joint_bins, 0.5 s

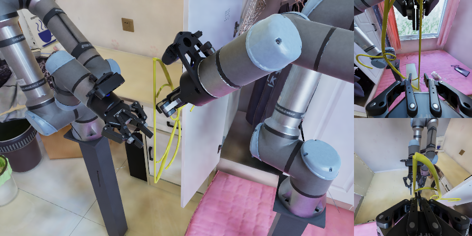R joints 74 -66 -103 -95 45 82, -237 -39 577, 12 70 -70, 99 -17 0, 5. L joints -197 -70 -142 4 97 -3, -231 19 448, -13 -87 -47, -99 16 -2, 41. Camera -686 -273 974, 70 30 -65, 40 -92 0

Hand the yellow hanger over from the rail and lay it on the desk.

122 124 128 137 129 120 1 130 120 129 135 126 129 117
